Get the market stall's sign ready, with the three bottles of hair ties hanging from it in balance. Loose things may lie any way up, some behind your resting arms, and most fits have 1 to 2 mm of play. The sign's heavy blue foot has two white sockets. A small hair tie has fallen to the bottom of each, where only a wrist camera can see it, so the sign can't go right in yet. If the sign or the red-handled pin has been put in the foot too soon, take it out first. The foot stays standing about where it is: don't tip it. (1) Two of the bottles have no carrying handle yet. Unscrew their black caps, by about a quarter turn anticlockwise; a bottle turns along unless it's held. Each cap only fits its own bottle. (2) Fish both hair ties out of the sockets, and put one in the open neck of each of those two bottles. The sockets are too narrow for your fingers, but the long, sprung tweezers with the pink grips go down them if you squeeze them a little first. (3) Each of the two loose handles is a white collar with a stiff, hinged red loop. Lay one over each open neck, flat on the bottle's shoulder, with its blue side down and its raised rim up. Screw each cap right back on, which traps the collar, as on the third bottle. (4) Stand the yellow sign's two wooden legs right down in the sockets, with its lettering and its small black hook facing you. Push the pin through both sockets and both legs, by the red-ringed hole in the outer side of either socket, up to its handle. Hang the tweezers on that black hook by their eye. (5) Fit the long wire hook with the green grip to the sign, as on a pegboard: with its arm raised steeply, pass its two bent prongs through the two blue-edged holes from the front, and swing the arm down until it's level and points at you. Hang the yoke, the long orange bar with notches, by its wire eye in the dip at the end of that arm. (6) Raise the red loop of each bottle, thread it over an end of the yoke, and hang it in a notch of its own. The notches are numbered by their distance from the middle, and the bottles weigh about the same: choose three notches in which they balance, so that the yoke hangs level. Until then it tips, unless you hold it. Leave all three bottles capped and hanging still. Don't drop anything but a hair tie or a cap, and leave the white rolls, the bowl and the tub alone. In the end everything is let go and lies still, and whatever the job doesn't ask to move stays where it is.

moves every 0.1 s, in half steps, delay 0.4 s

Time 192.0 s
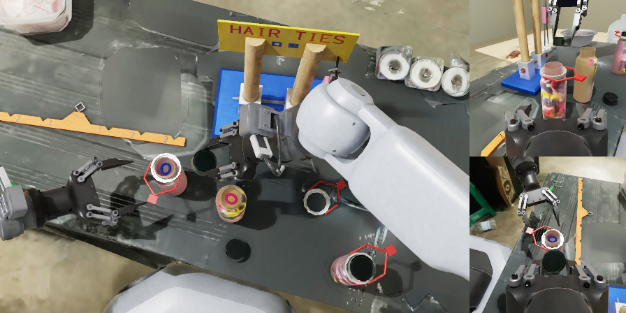C578 R486737301440580500500500600041e589656236 L457758296585542533536500407080e363653229

L501502496
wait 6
Re509478516
Re517454533
Re518442543
Re514442544
R502504499e510442543
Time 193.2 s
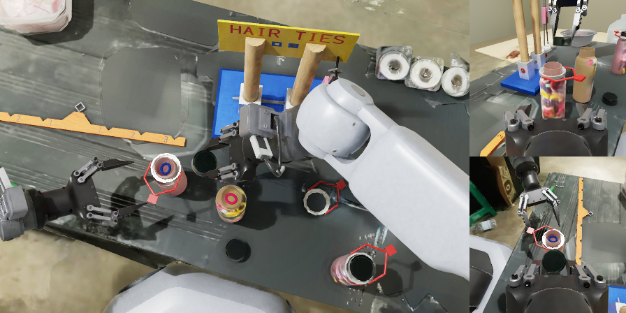C578 R486737300440580500500501600041e590654237 L457758296585542533536500407080e363653228

R502504499e506440544
Re500440544
R504502501e495440543
Re491440544
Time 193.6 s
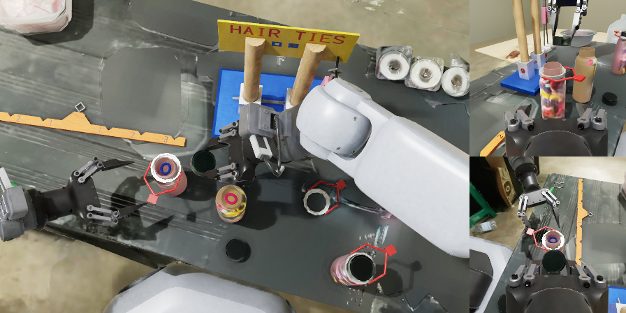C578 R486736301440580500501501600041e593644245 L457758296585542533536500407080e363653228

Re487442543
Re483442542
Re478444541
Re474444540
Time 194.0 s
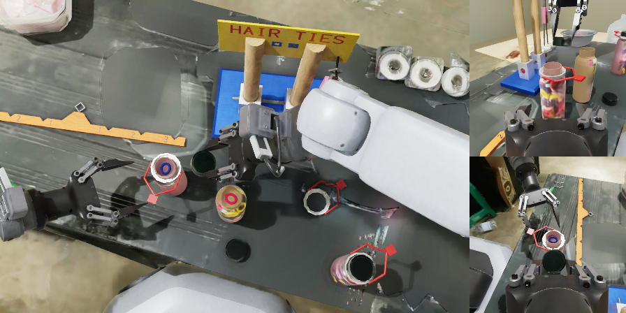C578 R486736300440580500501501600041e593632254 L457758296585542533536500407080e363653228

Re469446540
Re476462527
hold
hold
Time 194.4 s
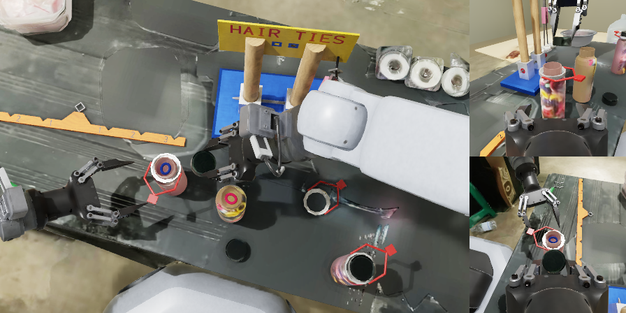C578 R486736300440580500500501600041e589621262 L457758296585542533536500407080e363653228

hold
R497498503
hold
hold
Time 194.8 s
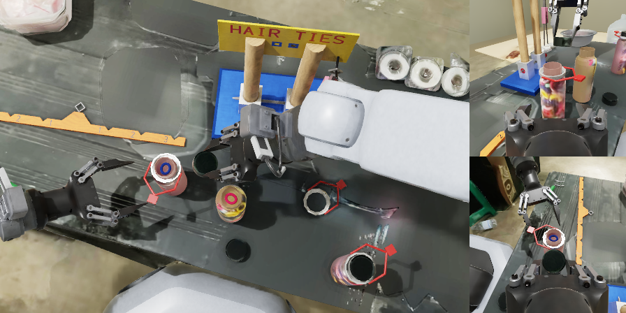C578 R486737300441581499500501600041e586614266 L457758296585542533536500407080e363653228

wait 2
R475502501501496512490 L523512508
R457504502500494523490 L544522515
R460510497498496521490 L549520520
R480508501499500511490 L523512516
R482504501500500508490 L516510514500500500490
